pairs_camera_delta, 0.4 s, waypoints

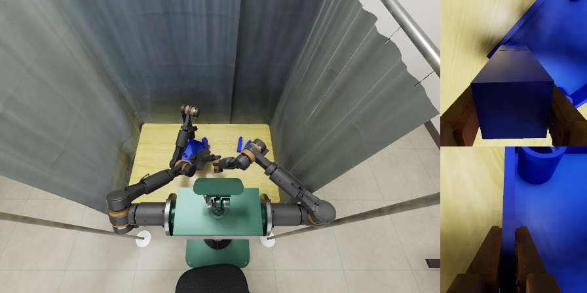R -193 99 1320, -62 13 77, 37 -82 44, 6. L -204 -76 1305, -2 47 88, 38 82 -43, 29. Camera 1233, 1 -48 -88

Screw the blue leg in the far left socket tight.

R: position x=+0 y=+0 z=+0 rotation rx=+0.0 ry=+0.0 rz=-0.1 grip=-6 | L: position x=-1 y=+1 z=+2 rotation rx=-0.4 ry=+13.8 rz=+25.8 grip=-11
